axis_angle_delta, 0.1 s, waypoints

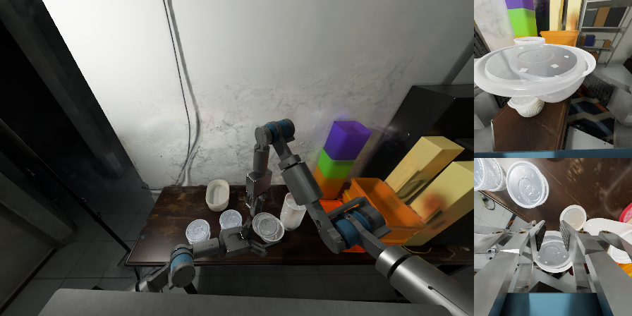R 452 -51 231, 1 1 -100, 62 -79 0, 28. L 394 -120 182, 38 -89 -26, -92 -39 0, 85. Base. Camera 49 -2 813, 80 5 -60, 4 -100 -2

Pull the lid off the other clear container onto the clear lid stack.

right position: -0.9 -0.3 0.0; rotation: 0.00 -0.04 1.00 4.4; gripper: 2.7
left position: 0.0 -0.1 0.1; rotation: -0.09 -0.91 -0.40 0.5; gripper: 7.5
base: 0.0 0.0 0.1
